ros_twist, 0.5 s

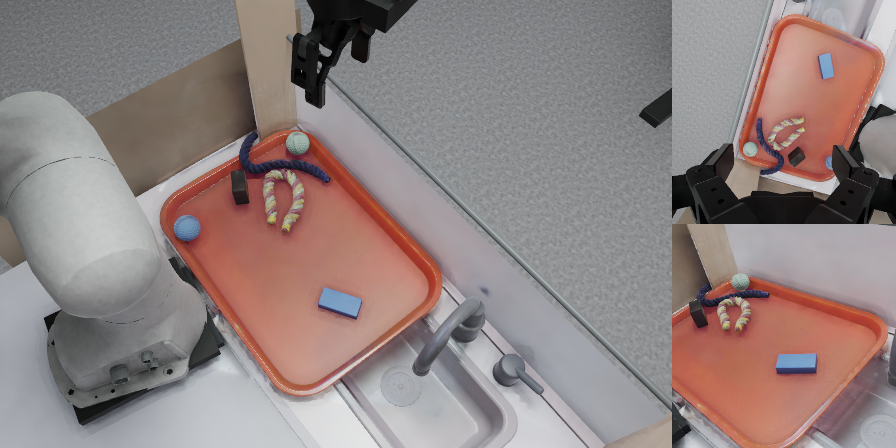R 320 32 328, -5 -3 -100, -90 -44 6, 85. Camera 74 -398 845, 25 43 -87, 87 -49 0

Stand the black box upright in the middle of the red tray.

twist: {linear: {x: -0.001, y: -0.001, z: 0.002}, angular: {x: 0.00, y: 0.00, z: -0.01}}
gripper: {position: 0.085}
